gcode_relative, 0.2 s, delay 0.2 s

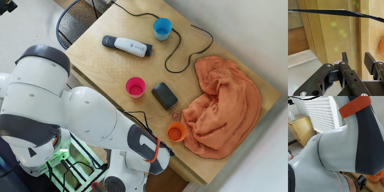R 244 -321 30, 48 -1 -88, 88 -6 48, 36. Camera 163 -351 1281, 17 17 -97, 72 -69 0

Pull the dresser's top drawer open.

G91 G1 X6.8 Y-17.1 Z-13.7 A0.0 B-2.8 C2.4 S35.8
